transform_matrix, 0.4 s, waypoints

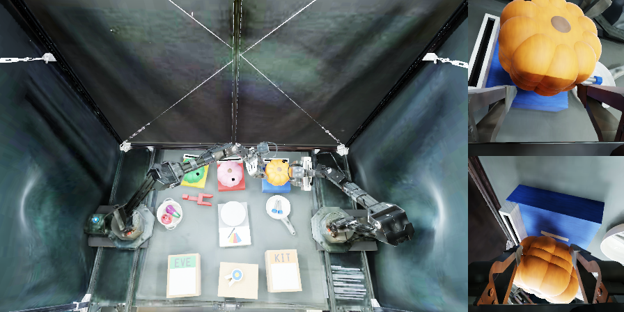R 242 -272 115, 31 60 -74, -93 3 -36, 62. L 247 -149 123, -18 -74 -65, -95 -5 32, 65. Camera -227 4 1244, 44 0 -90, 1 -100 1
right matrix: 0.199 -0.931 0.305 0.242 -0.801 0.025 0.598 -0.272 -0.565 -0.363 -0.741 0.115; gripper: 0.062
left matrix: 0.269 -0.945 -0.185 0.247 -0.671 -0.046 -0.740 -0.149 0.691 0.323 -0.647 0.123; gripper: 0.065

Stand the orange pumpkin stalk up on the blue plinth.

right matrix: 0.205 -0.940 0.273 0.235 -0.769 0.018 0.639 -0.257 -0.605 -0.341 -0.719 0.098
left matrix: 0.274 -0.938 -0.213 0.224 -0.645 -0.015 -0.764 -0.167 0.714 0.347 -0.609 0.115
